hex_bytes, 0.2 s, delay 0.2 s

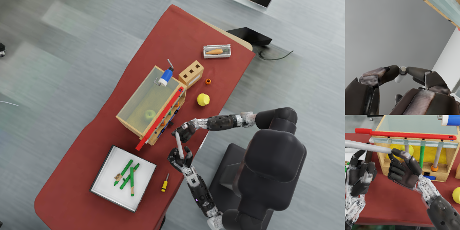R 18 1165 197, -39 -82 -42, -72 56 -42, 11, tips 19 20 140, 20 58 144, 4 36 87, -12 31 84, -31 30 83. L 30 1147 120, 4 -85 52, -99 -11 -11, 40, tips 14 10 141, 13 75 147, 15 37 84, 30 31 80, 47 27 75. Camera 1409, 0 97 23, 100 0 0

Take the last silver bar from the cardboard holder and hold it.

8018057F480280E7FEFFF8008008008008008008008008008008008008008008007ED8188D57EE7DD7D4A1C800800800800800800800800800800800800800800800
